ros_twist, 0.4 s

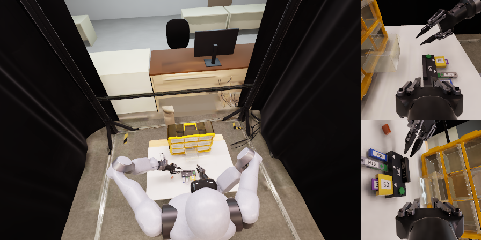R 420 -83 94, 85 27 -45, 49 -12 86, 30. L 411 60 66, -2 -76 -64, -100 2 0, 27. Camera -80 74 1383, 63 -3 -78, -9 -100 -3

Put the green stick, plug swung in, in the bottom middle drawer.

right_twist: {linear: {x: -0.047, y: -0.018, z: -0.012}, angular: {x: 0.31, y: 0.33, z: -0.53}}
right_gripper: {position: 0.030}
left_twist: {linear: {x: 0.000, y: 0.000, z: 0.000}, angular: {x: 0.00, y: 0.00, z: 0.00}}
left_gripper: {position: 0.027}
